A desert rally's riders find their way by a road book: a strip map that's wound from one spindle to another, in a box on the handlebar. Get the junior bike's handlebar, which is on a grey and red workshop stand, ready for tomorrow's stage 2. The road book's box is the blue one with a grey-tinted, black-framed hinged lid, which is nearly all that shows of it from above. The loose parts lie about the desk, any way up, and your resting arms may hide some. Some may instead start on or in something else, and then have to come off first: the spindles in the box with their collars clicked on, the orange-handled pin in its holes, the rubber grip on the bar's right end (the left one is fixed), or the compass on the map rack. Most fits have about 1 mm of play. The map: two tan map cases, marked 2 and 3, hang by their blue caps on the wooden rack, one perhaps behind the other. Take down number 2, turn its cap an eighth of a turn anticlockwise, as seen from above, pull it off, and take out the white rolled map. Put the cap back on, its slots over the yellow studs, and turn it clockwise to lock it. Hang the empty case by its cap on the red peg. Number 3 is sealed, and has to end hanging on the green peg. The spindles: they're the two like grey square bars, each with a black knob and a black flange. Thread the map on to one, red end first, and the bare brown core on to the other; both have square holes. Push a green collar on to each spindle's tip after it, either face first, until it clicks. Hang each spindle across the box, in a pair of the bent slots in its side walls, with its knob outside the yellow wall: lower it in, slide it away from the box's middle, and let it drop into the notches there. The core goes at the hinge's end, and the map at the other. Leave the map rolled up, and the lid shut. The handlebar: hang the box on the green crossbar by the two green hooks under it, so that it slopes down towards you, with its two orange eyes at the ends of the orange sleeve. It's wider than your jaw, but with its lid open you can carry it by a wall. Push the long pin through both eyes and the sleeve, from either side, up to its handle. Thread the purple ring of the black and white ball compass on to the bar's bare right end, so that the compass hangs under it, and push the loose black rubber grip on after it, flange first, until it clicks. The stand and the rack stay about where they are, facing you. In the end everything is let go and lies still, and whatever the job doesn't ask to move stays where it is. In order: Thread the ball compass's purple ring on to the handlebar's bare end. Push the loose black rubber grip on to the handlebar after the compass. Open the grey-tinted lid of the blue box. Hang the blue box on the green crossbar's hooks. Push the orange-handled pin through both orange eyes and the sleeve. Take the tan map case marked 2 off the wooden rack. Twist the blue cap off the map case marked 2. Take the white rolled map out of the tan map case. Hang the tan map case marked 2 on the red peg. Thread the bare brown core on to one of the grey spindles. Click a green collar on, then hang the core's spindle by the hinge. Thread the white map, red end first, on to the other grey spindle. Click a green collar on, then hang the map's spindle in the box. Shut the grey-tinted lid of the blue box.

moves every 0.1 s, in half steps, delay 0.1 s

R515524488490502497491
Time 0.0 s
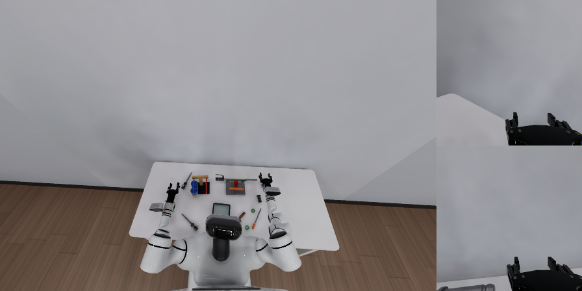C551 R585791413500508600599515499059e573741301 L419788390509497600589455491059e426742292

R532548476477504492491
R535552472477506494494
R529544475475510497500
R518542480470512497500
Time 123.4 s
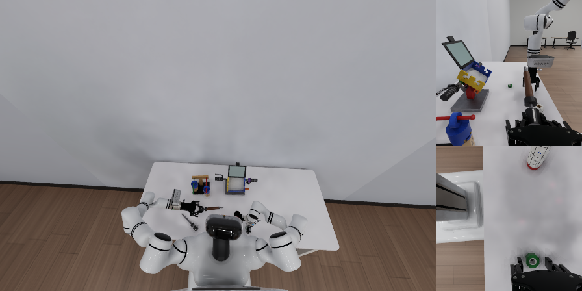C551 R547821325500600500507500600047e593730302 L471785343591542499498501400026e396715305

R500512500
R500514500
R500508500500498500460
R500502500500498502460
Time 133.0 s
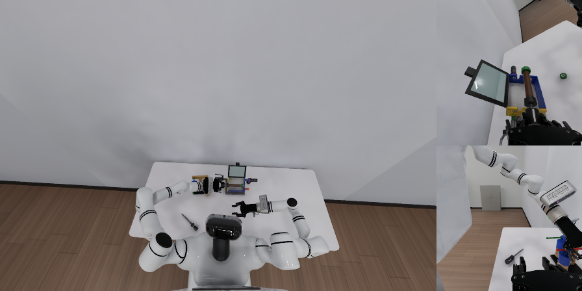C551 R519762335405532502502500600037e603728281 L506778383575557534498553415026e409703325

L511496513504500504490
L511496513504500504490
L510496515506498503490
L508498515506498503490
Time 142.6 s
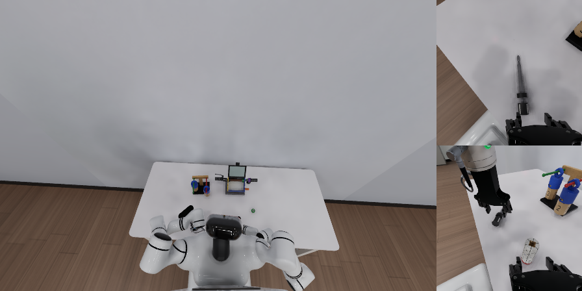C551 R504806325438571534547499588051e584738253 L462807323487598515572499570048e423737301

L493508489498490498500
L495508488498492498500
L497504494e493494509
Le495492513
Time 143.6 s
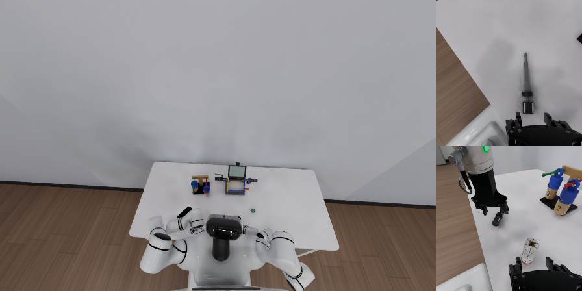C551 R504806326438571534547499588051e583739254 L461810321487598512567500574048e421737301

R471528515 L492540503
R477516513 L494526501
R483514512 L496522500
R483514510e502506520 L494522501
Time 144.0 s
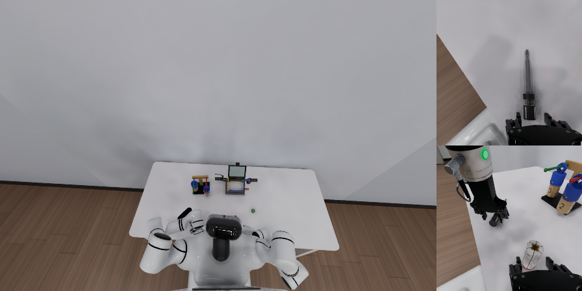C551 R500811328438571534548499588051e580741256 L460816322487598512567500574048e420737299

R485512508e504504522 L494520501
R491510507 L496516500
R494510505 L498512500
R490508503 L498512500
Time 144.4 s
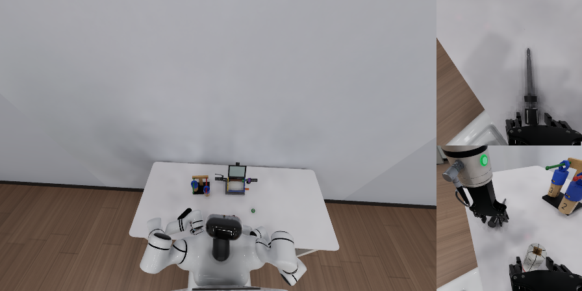C551 R498814329438571534548499588051e580742260 L459820323487598512567500575048e420737299

R488508505 L498514500
R488508505e504504518 L498514498
R492504505500500502460e508500515 L498508498498500500460
R500502504502500500460 L500504498498500500460e497496506
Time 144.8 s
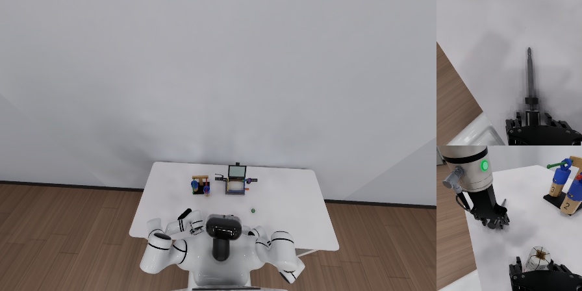C551 R496815330438570534548500588045e579743261 L459822323487598512567500574041e420737298

R502504500500502500462 L502500500500500498466
R502502500500500500470 L502500502500500500476
R502502500500500500470 L500500500500500500476
R502502500500500498470 L502500498500500500476
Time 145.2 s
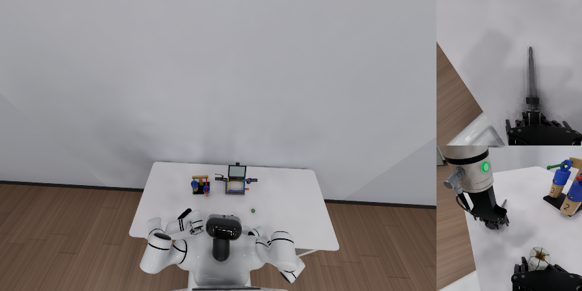C551 R495815330438570535548499588031e579743262 L459822323487598511567500574026e419737299

hold
hold
hold
hold
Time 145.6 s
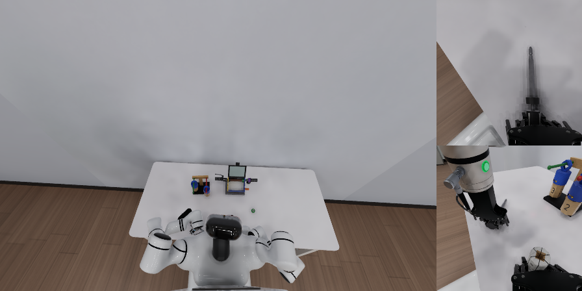C551 R495815330438570535548499588031e579743262 L459822323487598511567500574026e419737299

L500476500500502498490
L498450500500506496490
L490450505501516494490
L486460503503524490490
Re513498511 L484468504502528486490
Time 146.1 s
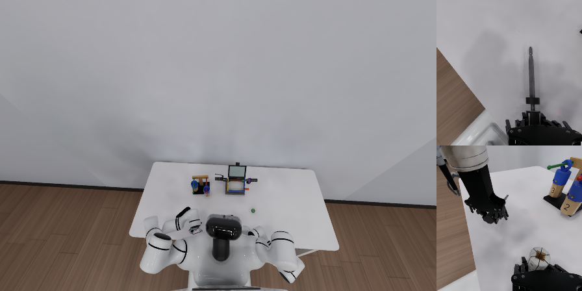C551 R495815330438570535548499588031e579743262 L459814322493599512573497568026e415734300

Re515498512 L482472502500530486490
L480474504502530486490e433458473
L480474504502532486490e434454467
L480474498500530486490
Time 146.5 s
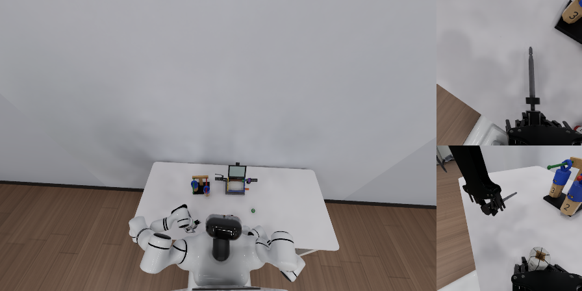C551 R495815330438570535548499588031e580743263 L458809323506599514585488551026e403727297

L480474500500530484490
R500474502498502502490 L480474502504530485490
R500446504496502502490 L478476504505528487490
R490432523491512507490 L482478504507528487490
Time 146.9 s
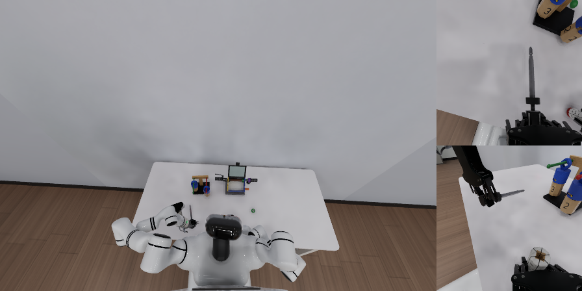C551 R496813330439571534549501587031e580743263 L456803322522597511594476525026e390714292

R486434536483520510490 L483480510509526487490e469450471
R478434541479522510490e487514552 L483482510509524489490e475458471
R473432545479522512490e493512569 L485484510511524489490
R477434549481520512490 L489486511515524490490
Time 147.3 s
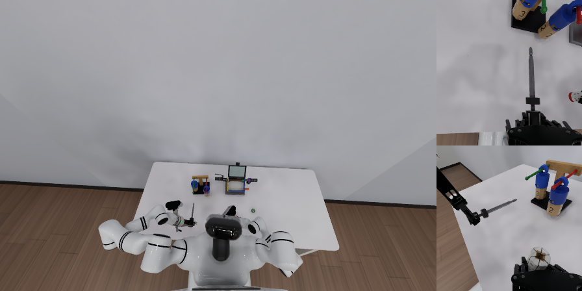C551 R496802336440574532562517577031e578745268 L454799323534593511594465502026e384704287

R477434545479522512490 L489490511515522490490
R472434541479522512490 L493492511517524490490
R470432539479520512490e498492589 L492492515519520490490
R470434539479520512490e509482598 L494492515521520492490
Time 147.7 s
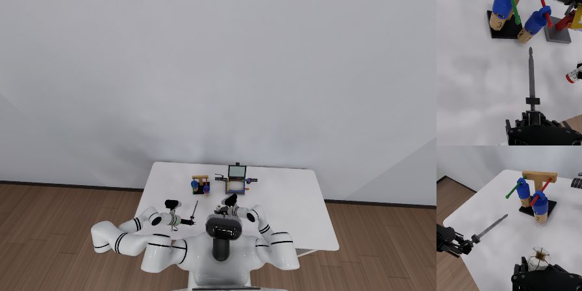C551 R495793345442575530572531562031e573747279 L454797325543589514590460481026e381698284

R481436546481518510490 L494496517521518492490
R483440544479520510490 L498498518523518491490
R478440539479520510490e493470581 L496498521525516491490
R474440537477520511490e501462584 L500500518527516489490e505532451
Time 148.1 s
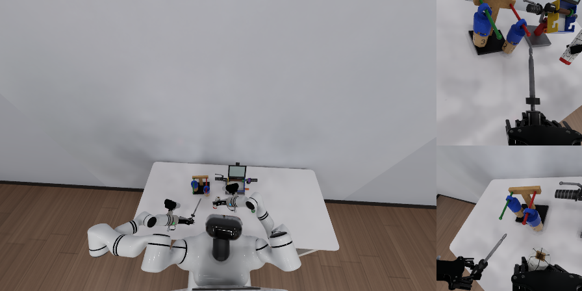C551 R492780354441576527579549537030e571743298 L454795329553582522580461455026e381696279

R485440544479522508490 L502502520525514487490e511552436
R485442544479522508490 L505504512523512487490
R482448534481518510490 L507504509521512488490
R484462522489510507490e505466542 L507504505511506491490
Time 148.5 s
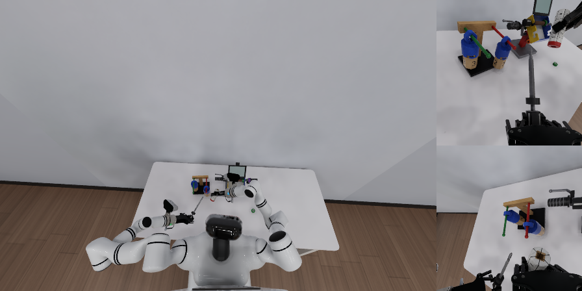C551 R490769363440577524580559513030e570736312 L454795333561573531570468436026e383704269

R486470518490508505490e510466537 L507502505509506493490
R490470523490512503490 L505500510515510494490
R488468521490512505490 L503500510513506493490
R487474511492506505490 L504500504509506493490
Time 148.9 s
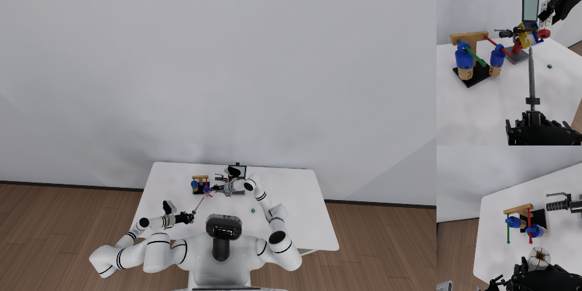C551 R489764366440577522579561501030e569731318 L454795335566567533565472429026e386711264

R491484509496504504490 L504500504506504495490
R488492501498502502490e505490510 L503500506506504497490
R483498496496502502490e505492508 L503498508510506497490
R481498496498502502490 L503498510512506495490
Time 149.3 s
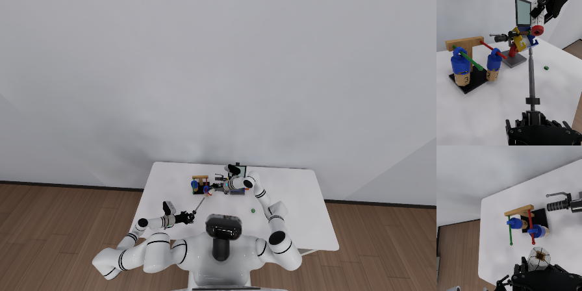C551 R487762368439577521578563495030e569728321 L455796336570563534560475424026e389715263

R481500496498504502490 L503500508512506495490
R477500492 L503500508512506495490
R481496494 L502500504506504495490
R487494495e504496502
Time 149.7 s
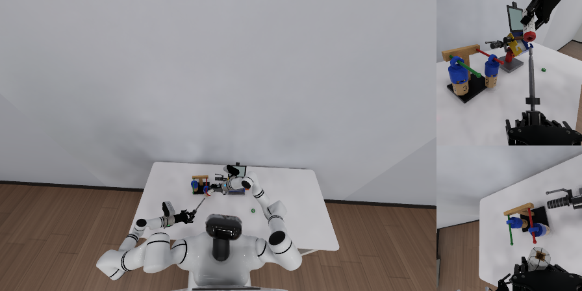C551 R485763367440577521578563491030e568728321 L456796337573558536555480419026e391719263

R490494497 L500498504
R492492499 L501496506
R492492501 L500496504
R492494499
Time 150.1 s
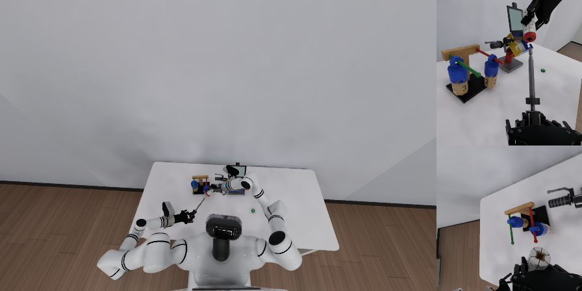C551 R485763367440577521577563492030e568728321 L456796337574558536555479419026e391720263

R494496499
R496498498
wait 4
R491512489500502502490
R482522478502502502490
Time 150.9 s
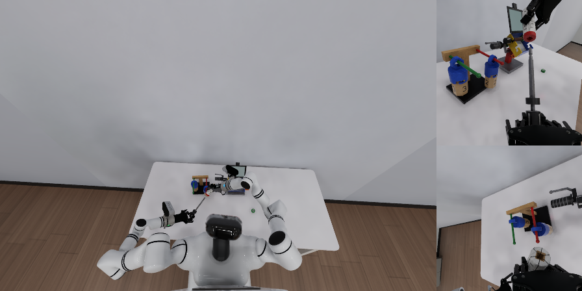C551 R483763367439576522577564492030e568728321 L456796337574557536555479419026e391720263

R479526474
R478520480
R476526479e505504493
R471530473e508504495
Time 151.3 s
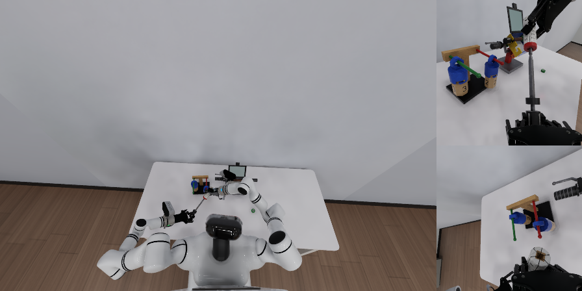C551 R479767362439576522576564492030e566732318 L456796337574557536555479419026e391720263

R475530477
R473530477
R469534469
R469532471e500502496
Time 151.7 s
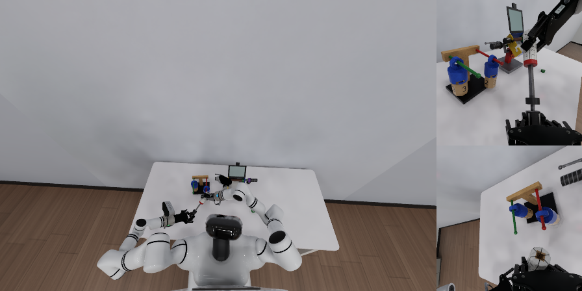C551 R473774357439576523577564493030e566733316 L456795337574557536555479419026e391720263

R473528475e507494505
R482520486
R489514491
R491514491
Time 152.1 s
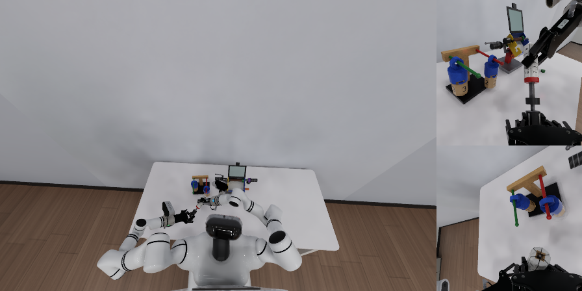C551 R468779352439576523576564493030e565734316 L456795337574557536555480419026e391720263

R491514491e507488513
R491512491e510482519
R496508496
R494508497
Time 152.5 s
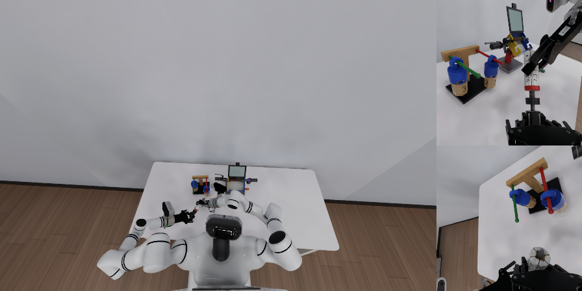C551 R466781350438576522576564492030e566733317 L456795337574557535555479419026e391720263

R493510493
R493512493e501488512
R495508494e505486513
hold
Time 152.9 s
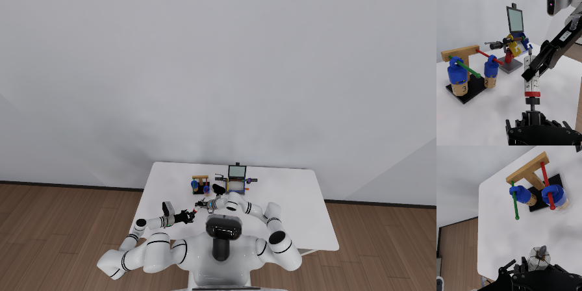C551 R464783348438575522576564492030e565732317 L456795337574557535555479419026e391720263

hold
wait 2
R502500502500502500514
R502500502500502500513
R502500500500500500510
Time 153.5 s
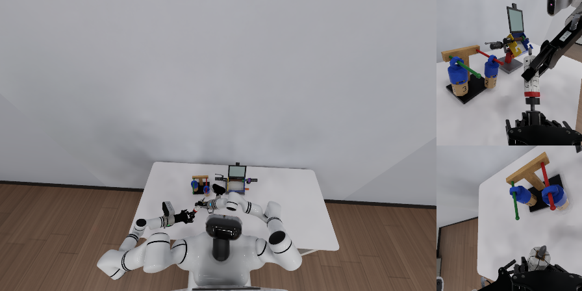C551 R464783349438575523576564492036e566731318 L456795337574557536555480419026e391720263

hold
hold
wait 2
R517478494
R537456488
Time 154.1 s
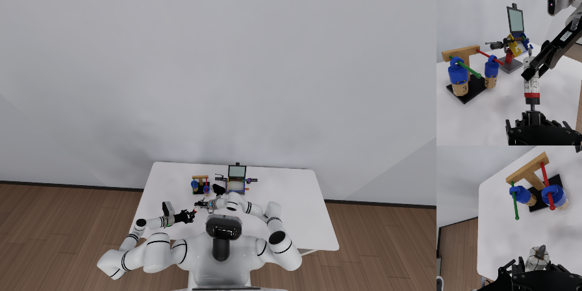C551 R465782348439576522576564492041e567731318 L456795337574557536555480419026e391720263

R535458492
R547482487500500500506
R560494479500500500506e563492483
R560500481e560492481
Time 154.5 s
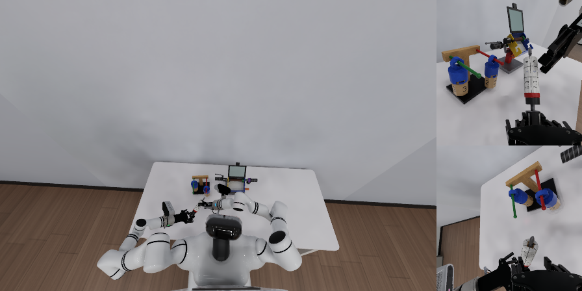C551 R471776345438575522576565492043e572730318 L456795337574557536555480419026e391720263

R561506491498498498500
R568510499
R571510506496500498500
R570516511497498492500 L522500496504506504490
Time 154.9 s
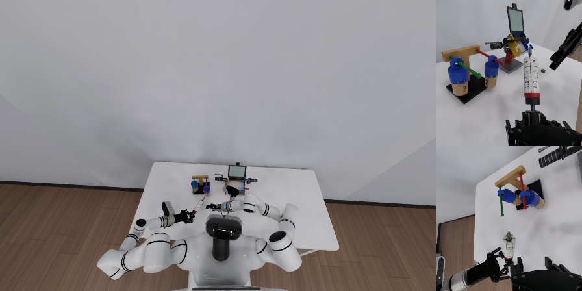C551 R486777342438576520577564493047e586726314 L456795337574557536555480419026e391720263

R570522519499494488500 L543500489509512505490
R571524521497494486500 L553498488511516505490
R571526521496496484500 L551498490511514507490
R570528519498494482500 L551496490513514507490
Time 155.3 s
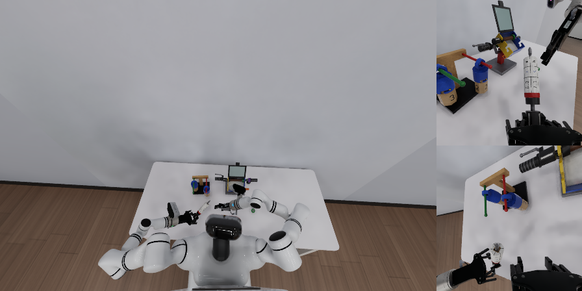C551 R499782344444581514582557496047e595720313 L463796335574558533549486414026e392720263

R568528517500494480500 L551496490513516505490
R568530515498494480500 L551498492511514505490
R568530511498492480500 L553498492511514505490
R570530515498492480500 L551496492513514505490
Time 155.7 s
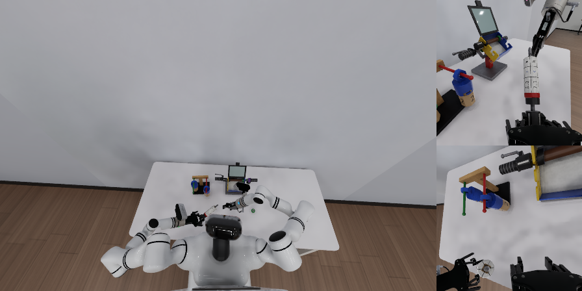C551 R511787346453588511588547500047e598716314 L472796333575559530541493409026e392721265

R568530513498492480500 L530496497508508503490
R568530513498494480500 L510496501
R566528513498492482500
R566528513498492482500
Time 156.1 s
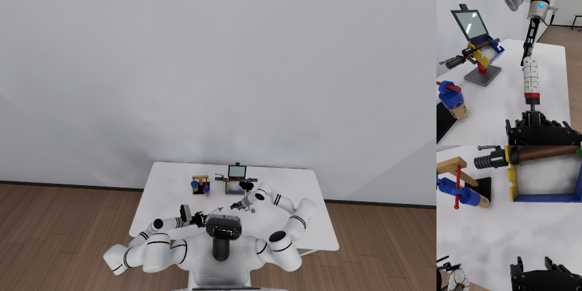C551 R527794348467594507594533506047e599712315 L479795332575559528535499406026e393722267

R568530513498492480500
R566530511498492480500
R566528513498494482500
R566528513498492482500
